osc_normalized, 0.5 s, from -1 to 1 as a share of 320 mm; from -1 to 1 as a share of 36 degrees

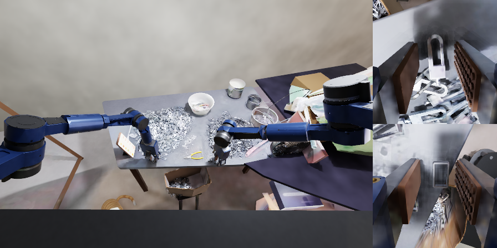R 449 -181 23, 0 0 -100, -91 -41 0, 29. L 463 192 23, 0 0 -100, 24 97 0, 29. Base. Camera 22 2 884, 64 0 -77, 0 -100 0

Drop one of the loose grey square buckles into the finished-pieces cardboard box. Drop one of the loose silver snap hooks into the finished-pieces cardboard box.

[-0.002, -0.001, -0.008, 0.003, -0.003, 0.003, 0.22, 0.001, -0.001, -0.006, 0.000, 0.001, 0.020, 0.25, 0.000, 0.000, 0.000]
